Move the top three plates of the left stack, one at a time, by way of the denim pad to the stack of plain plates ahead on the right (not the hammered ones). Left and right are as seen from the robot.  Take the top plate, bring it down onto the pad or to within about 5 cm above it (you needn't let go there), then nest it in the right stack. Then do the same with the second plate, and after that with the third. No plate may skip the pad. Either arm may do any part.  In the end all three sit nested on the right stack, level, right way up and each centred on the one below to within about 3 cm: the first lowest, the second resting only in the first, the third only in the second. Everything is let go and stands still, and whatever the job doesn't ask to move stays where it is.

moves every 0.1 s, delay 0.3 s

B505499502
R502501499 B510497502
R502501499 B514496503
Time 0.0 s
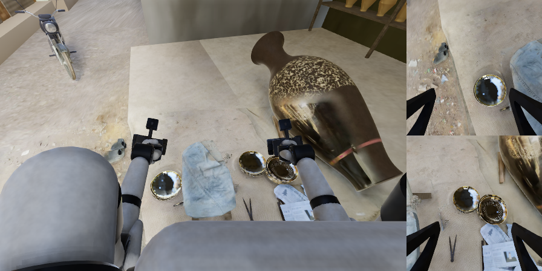C547 R583658386514564576598480499089e571607268 L439657386484564576597524500089e451607268

R502501499 B518494503
R502501499 B519494504
B519494504
B519494504
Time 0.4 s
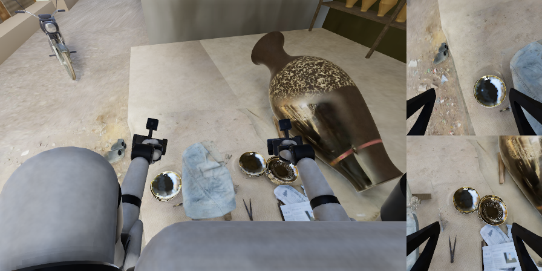C546 R585650387513564576598480500089e574599269 L441649386484564575597524500089e454599268

B519494504
B518493504
B518493503
B518493503
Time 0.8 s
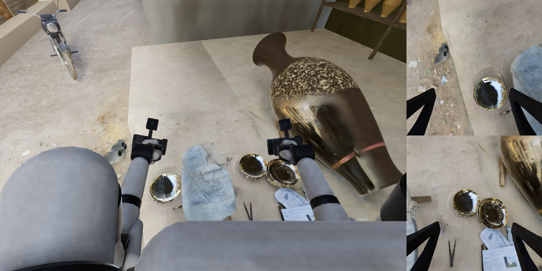C546 R585654387514564576598480499089e573604269 L441653388485564576597524499089e453603269

B519494504
B519494504
B519494504
B519493504
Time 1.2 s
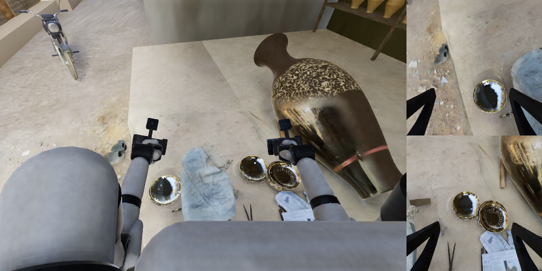C547 R586655385514564576598480498089e573604267 L442654386485564576597524499089e453604268

B519493504
B519493504
B519494504
B518494503
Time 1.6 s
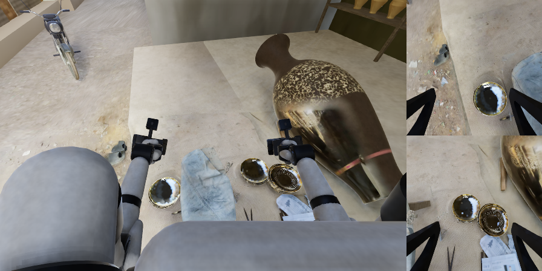C546 R587653388514564576598480499089e574602270 L442652388485564576597524499089e454601270

B518494503
B518494504
B518493504
B519493504
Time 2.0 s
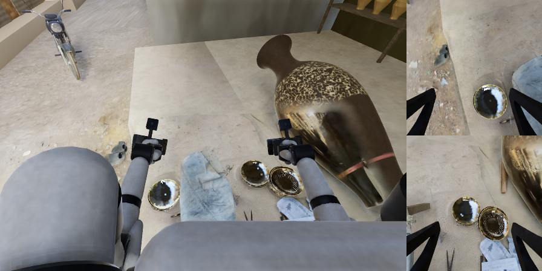C546 R586654387514564576598480498089e573603269 L442653388485564576597524499089e453603270

B519493504
B519494504
B519494503
B519494503
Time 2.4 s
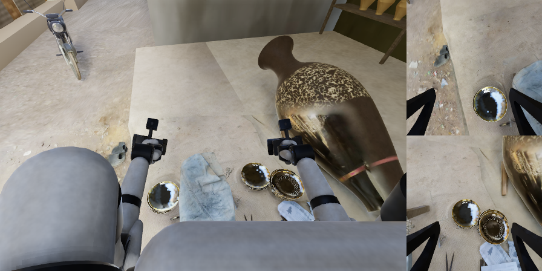C546 R586654387514564576598480499089e574603269 L442652388485564576597524499089e454602270

B519494504
B518493504
B518493504
B518493504
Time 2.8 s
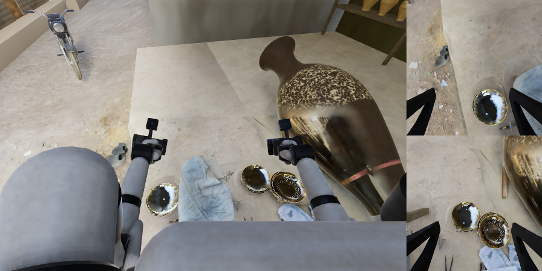C546 R587656386512564576598480501089e577605268 L443655384483564575597524502089e458604266

B519494504
B519494504
B519494503
B519493503
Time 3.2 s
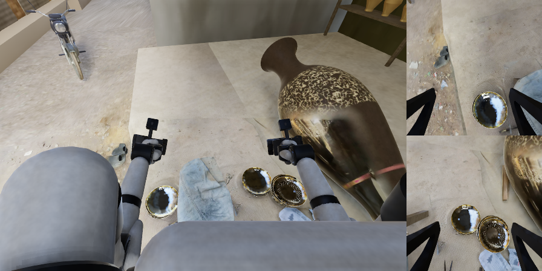C546 R589655389514564576598480499089e577604271 L445653389484564576597524500089e457603271

B518493504
B518493504
B518494504
B519494504
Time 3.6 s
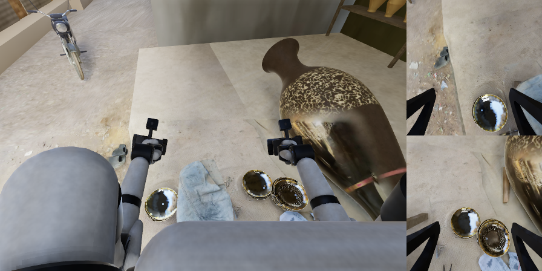C546 R584653385514564576598480498089e571602266 L440652386485564576597524499089e452602267

B519494504
B519493504
B519493503
B519493503
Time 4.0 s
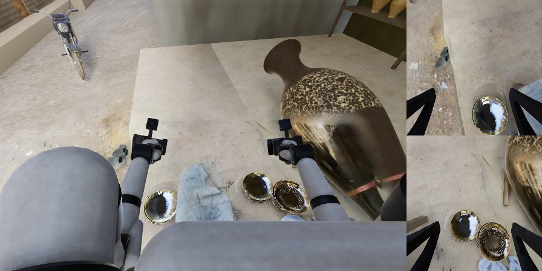C547 R590658386513564576598480499089e578607268 L445656386484564576597524500089e458606268

B514495502
B509497502
hold
hold
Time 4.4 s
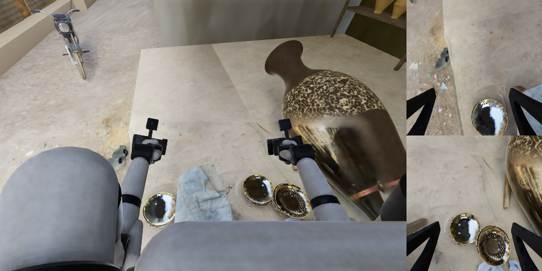C546 R586653388513564576598480499089e574603270 L442652388484564576597524500089e454602269

hold
hold
R499504494502499500464 L498514496501497495461
R498507489504497500464 L497528491503495490461
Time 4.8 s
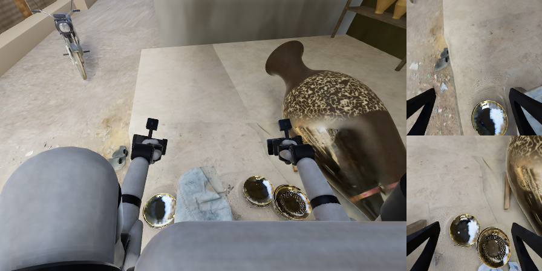C546 R584654385513564576598480499089e573603266 L440653384484564576597524500089e453603266

R498512483505497499477 L496539487503493488474
R499514480504496499500 L500543484502493487495
R498510484504497499500 L501533489502494488500
R499509484505496499500e498507479 L499530491502495488500
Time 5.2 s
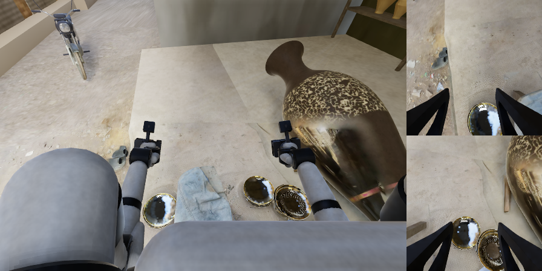C546 R584655383512561579598480500053e573604263 L438658383484562577598518506051e455604265

R497509483507496499500 L498532491503494488500
R498511481505497500500 L498530491503494489500
R497513480504496500500 L501529492503495488500
R497510482506495500500 L499529494503495487500
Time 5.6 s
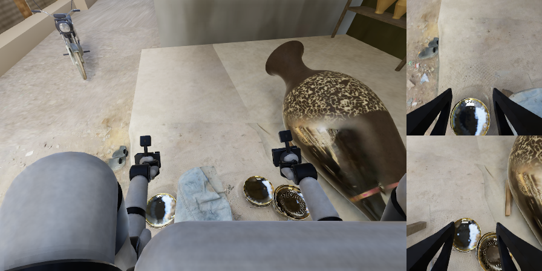C546 R584659376509553584598479503051e573607254 L436674377488563577599499516049e460605265

R499509484506496499500 L497526494503495489500
R499514480505496500500 L499526494503494489500
R499516479505496500500 L500527495503494488500
R501517479504496500500 L500524496502495489500
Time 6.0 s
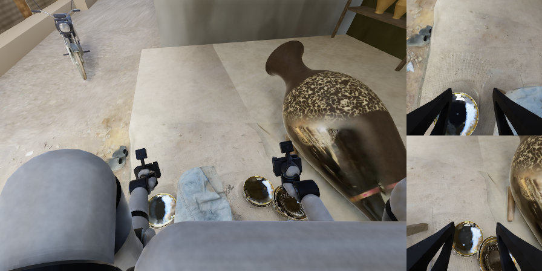C546 R582662370504547588598479506051e573608247 L436686373492562578596485522049e462604268

R499519480504496501500 L498529495503495489500
R498518481505495502500 L499532494502494488500
R499516483505496502500 L498527499503495490500
R498522481504496503500 L499532495503495489500
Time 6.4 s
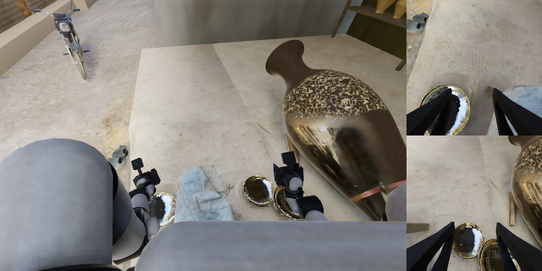C546 R581665363500541591597479510051e574610240 L434696368495562578591470530049e462601276

R497523482505496504500 L500538488501494487500
R500517488503497502500 L500529491500496492500
R499515490501498501500 L501525492500497494500
R498513490503497503500 L499528491501495491500
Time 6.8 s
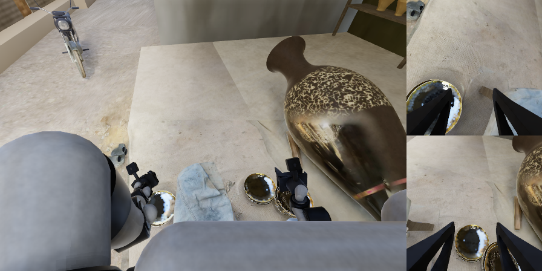C546 R583661358494534594597481513051e577608235 L435696369498560580583456535049e462597282

R499518486505496505500 L499535486501492487500
R499522485503496504500 L500534486500494489500
R498527483501496505500 L501535484500493490500
R498524485503495506500 L502536483500491488500
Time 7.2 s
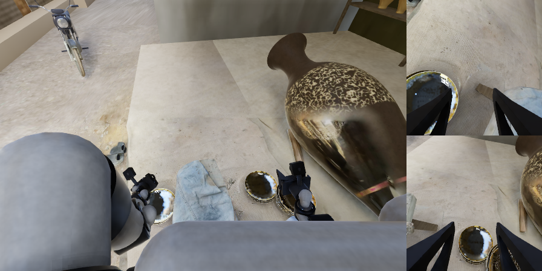C546 R581661355489529595597484516051e577610230 L434701366499559581574446540049e461600281

R501519489503496504500 L501529486500493490500
R500525487501496505500 L505532483499493490500
R500529484500496507500 L505532481500490488500
R502524487500497505500 L504526485500492491500
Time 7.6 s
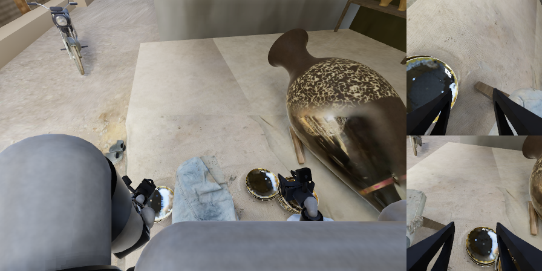C546 R581659350482524595597489521051e578608227 L433703361499559581561437547049e461600281

R501527488499497505500 L507529481499492491500
R501527488500496507500 L507529480500488488500
R503522491500497505500 L505521487500492492500
R503523492499497505500 L508525482499492492500
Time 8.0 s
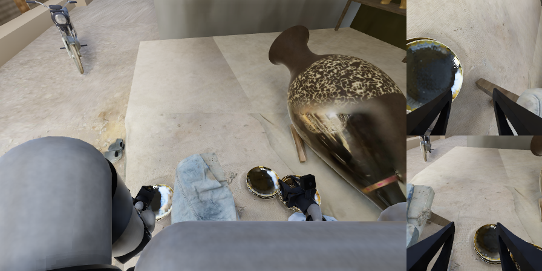C547 R582662343475522595597497526051e580608223 L436708353497560580547430554049e464602277

R502523493499496507500 L508526478500488490500
R503530491497495509500 L507530474500485488500
R503532491497496509500 L512534469499485487500
R503530493497496508500 L512533472500485487500
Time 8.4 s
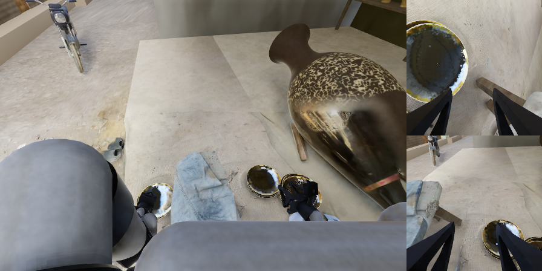C546 R582665342468520593595505531051e581606227 L437709349493560580530425559049e466601278

R503529494497496508500 L510530475501485488500
R501518498498497505500 L508520484501491493500
R502517498498498504500 L507521489500493494500
R501515497498498505500 L506521492500493494500
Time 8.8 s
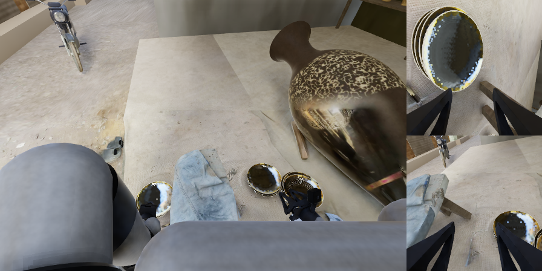C546 R581672337461519590591520536051e579607228 L438717338487562577502422563049e466603275

R501517496498498504500 L505523492500493494500
R500511498499498503500 L505518494500495495500
R501509498 L503516499499497497500
R502508498499499502500 L500515499
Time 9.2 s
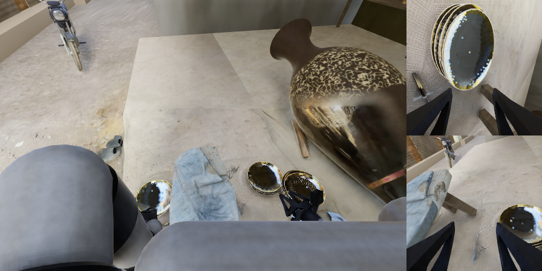C546 R580671335458520588589525537051e578604227 L437716333484563576492422562049e465602273

R502507498 L494514499
R500507498499499501500 L495512501
R500507498499499501500 L495510503
R502506498 L495509504
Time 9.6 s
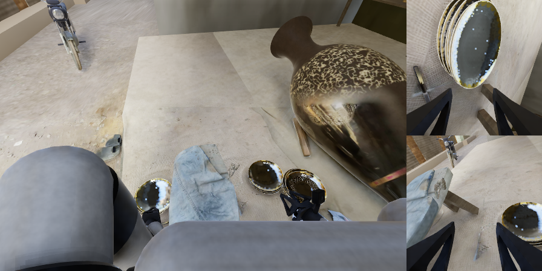C546 R585670337456519588588528538051e584604230 L445717337485564576486423562049e470603275

R502505498499500502500 L495509504
R501505498 L496508503498500501500
R501505498 L496505502
R501503499 L496502500
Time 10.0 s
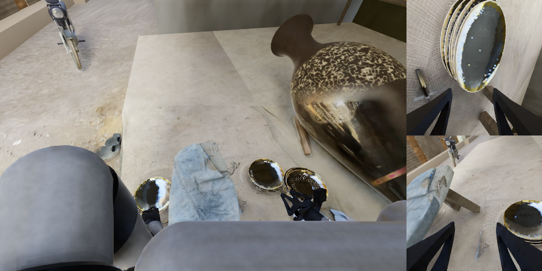C546 R586668334454519586587529540051e588603225 L446717333484564575485423562049e472602271

L495501499
L495501499
L497501500
L497501500
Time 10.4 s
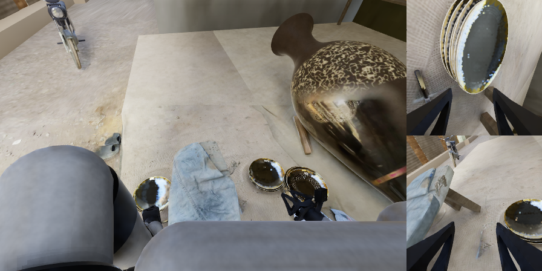C546 R581668334454519587587530539051e582604225 L441718336485565575486424563049e466603273

L498501499
L499501499
hold
L502501501
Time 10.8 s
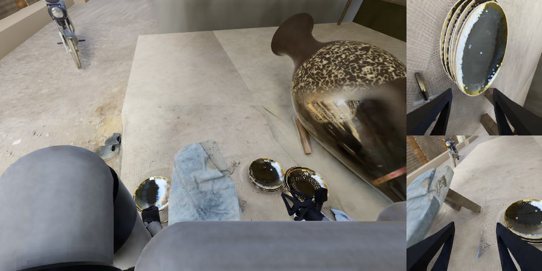C546 R581668334454519587587530539051e582604225 L440717336484565574486424563049e466603273

hold
hold
hold
hold
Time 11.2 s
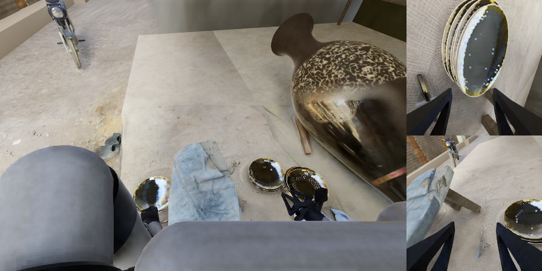C546 R581668334454519587587530539051e582604225 L440718336484565574487424564049e466603273

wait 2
L498509507
L495517514499499500500
R500503500 L494521512
R500507499 L491520507
R499505498 L494515506
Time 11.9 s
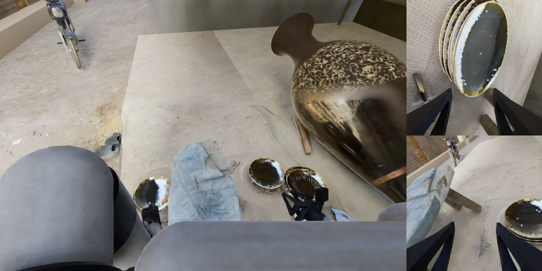C546 R581667334454519586586531540051e583604224 L440718338484565575486424563049e465604273

R498496501 L496509509
R499494502 L496504510
R500495501 L496502509
R499498499 L497501508
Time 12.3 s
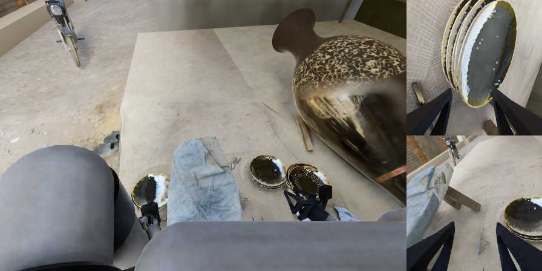C546 R581661329454520587587531539051e584601215 L439715336484566574486425564049e464602269

R499498499 L497501507
R500498500 L497500507
L497500508
L497500508
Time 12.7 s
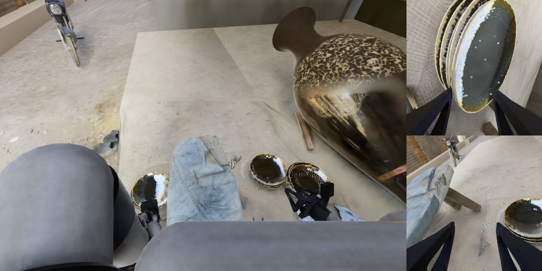C546 R584658335453519586586531540051e589600219 L442714342483566573485425564049e468602274

L497501507
L498503505
L498504503
L499505502
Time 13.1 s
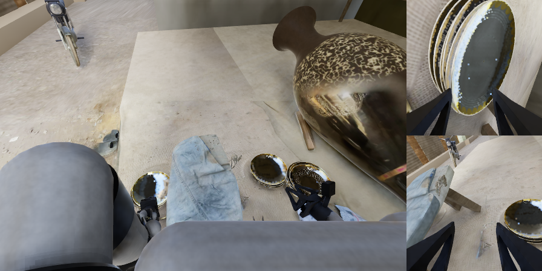C547 R582657333453519586586531540051e587601217 L438714343483566573485425564049e465603274

L499504502
L498504503
L498505504
L498505502
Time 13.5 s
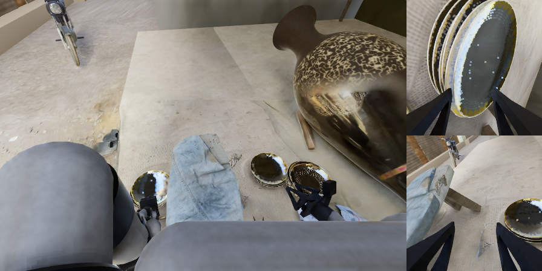C547 R582656333453519586586531540051e588600216 L438713344483566573485425564049e465603274

L499504501
L500502500
L499502499
L499502499
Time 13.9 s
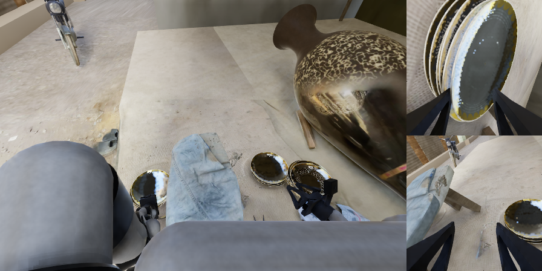C546 R579657337454519587587531539051e584603219 L434716350483566574486424564049e460605279

L499502499
L501502499e505502501
L500502498e505502501
Le505501502
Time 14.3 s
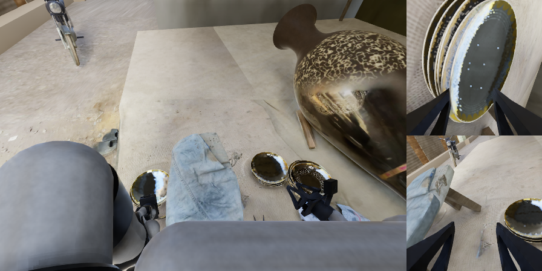C546 R578657336454519587587531539051e584602219 L434715350483565574486424564049e460605279

Le505501502
L501501500
hold
hold
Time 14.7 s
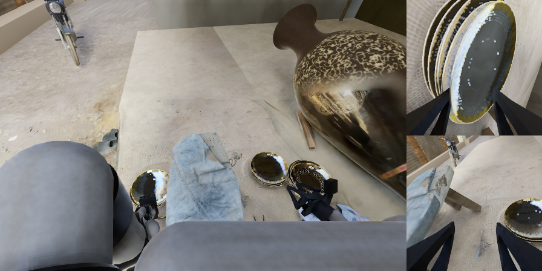C546 R579656337454519587587531539051e584602219 L433715350483566573486425564049e460605279

hold
L502501501
L502501501
hold
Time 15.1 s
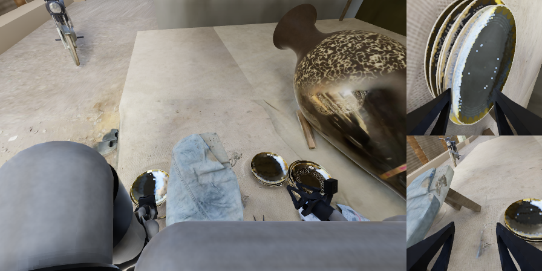C546 R579656337454519587587531539051e584602219 L433715349482566573486425564049e460605279

hold
hold
Le504501502
Le504501502
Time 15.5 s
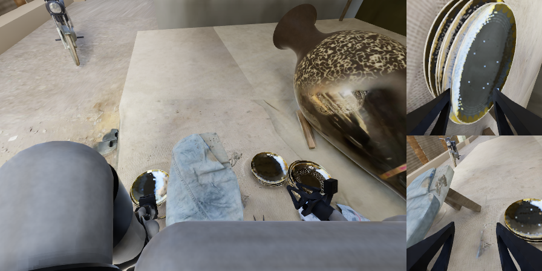C546 R579656337454519587587531539051e584602219 L433715350483566573486425564049e460605279

Le505501502
Le505501502
Le505501502
Le505501502
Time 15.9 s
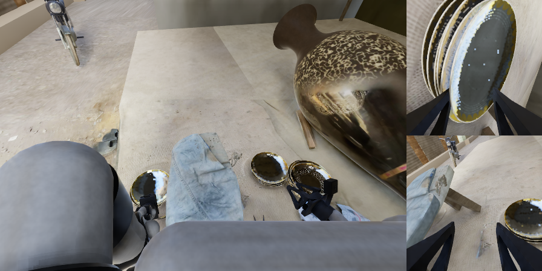C546 R579656337454519587587531539051e584602219 L434715350484566574486424564049e460605279

Le505501502
L499501499500500501460
L500501499500500501460
L501501498501500500463
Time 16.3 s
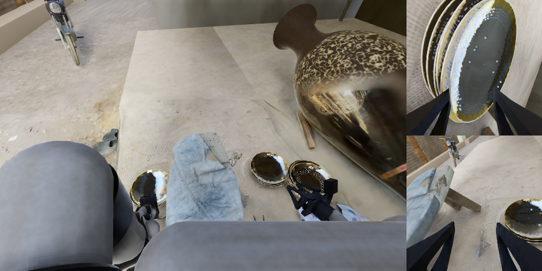C546 R579656337454519587587531539051e584602219 L434715350483565574486424564049e460605278

L500499500502500500483
L505498500502501500500e509507489
L505499499503501500500e509507489
L506494497506501500500e514512476
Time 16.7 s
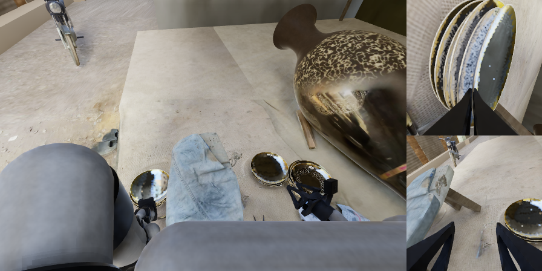C546 R579656337454519587587531539051e584602219 L432716348482565574487424564002e461606276

L504488495508501500498
L492482493507501501498
L489482493504501501498
L484474497504502501498
